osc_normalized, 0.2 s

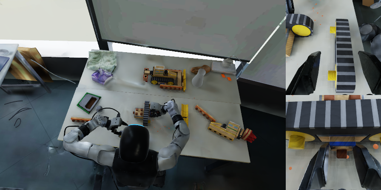R 340 -63 27, 0 70 -72, 100 -2 -2, 30. L 195 87 92, -6 -84 -53, -100 6 3, 53. Camera -153 -39 1107, 51 3 -86, 7 -100 0

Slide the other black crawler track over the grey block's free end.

[0.000, 0.000, 0.000, -0.002, 0.001, -0.007, 1.00, -0.031, -0.007, -0.022, -0.015, 0.001, -0.003, -0.26]
